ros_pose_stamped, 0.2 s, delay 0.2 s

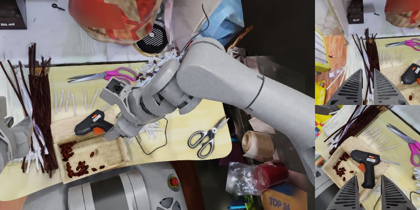R 509 -52 93, 2 25 -97, 69 -70 -17, 66. L 567 175 137, 47 -9 -88, -18 -98 0, 30. Camera 388 38 799, 21 -31 -93, -26 -93 26
right_pose: {position: {x: 0.5086, y: -0.0519, z: 0.0926}, orientation: {x: -0.921, y: -0.369, z: -0.056, w: 0.113}}
right_gripper: {position: 0.0664}
left_pose: {position: {x: 0.5668, y: 0.1749, z: 0.1370}, orientation: {x: 0.965, y: -0.088, z: 0.244, w: 0.023}}
left_gripper: {position: 0.0296}

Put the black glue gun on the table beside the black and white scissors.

right_pose: {position: {x: 0.5072, y: -0.0512, z: 0.0791}, orientation: {x: -0.921, y: -0.368, z: -0.055, w: 0.112}}
right_gripper: {position: 0.0675}
left_pose: {position: {x: 0.5669, y: 0.1749, z: 0.1372}, orientation: {x: 0.965, y: -0.087, z: 0.245, w: 0.024}}
left_gripper: {position: 0.0303}
